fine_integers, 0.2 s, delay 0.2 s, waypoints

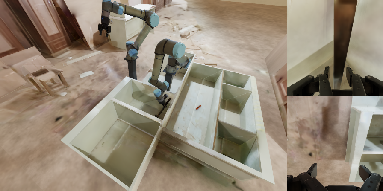R 371 -363 881, 48 1 -87, 1 100 2, 87. L 420 419 242, -27 28 -92, 61 79 7, 38. Camera 1253 590 1354, -58 -32 -75, -48 88 0
37091,-36330,88059,188,26363,230,8689,42024,41871,24196,-8699,-26336,-2676,3830

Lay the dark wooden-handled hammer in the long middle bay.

37091,-36331,88061,188,26363,230,8688,41854,42000,24022,-8744,-26285,-2663,18
